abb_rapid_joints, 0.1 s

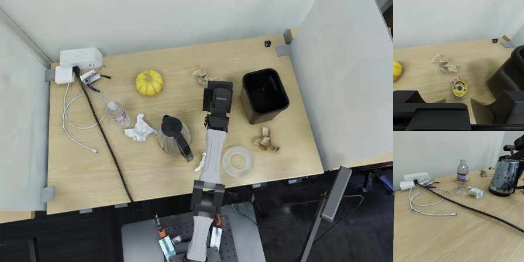R joints -20 139 125 -24 -5 -3, 603 -207 71, 77 -18 -61, -24 -97 -1, 62. Camera 188 -35 1070, 29 -6 -95, -19 -98 1
MoveAbsJ [-20.1,138.7,124.9,-23.8,-5.5,-3.5], vmax, fine, tool0;
g_MoveTo 61.9;

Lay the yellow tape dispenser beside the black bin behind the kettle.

MoveAbsJ [-20.1,135.9,123.7,-24.0,-5.3,-3.7], vmax, fine, tool0;
g_MoveTo 62.4;
